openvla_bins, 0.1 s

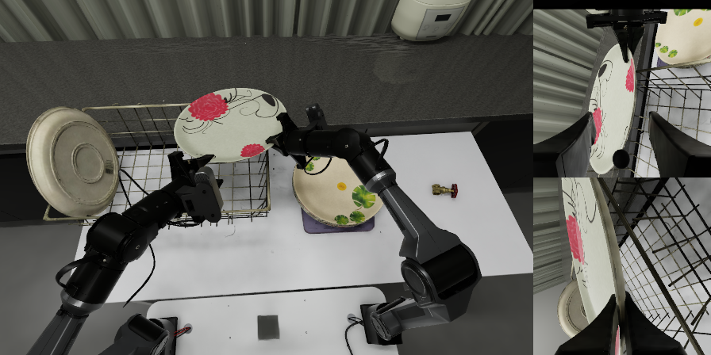R 12 -92 697, -69 -13 71, 38 77 51, 3. L -113 -12 571, 45 -47 76, 21 88 42, 53. Camera 865, 0 -47 -88

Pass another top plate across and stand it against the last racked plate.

126 128 130 127 128 127 1 129 128 128 128 128 129 135
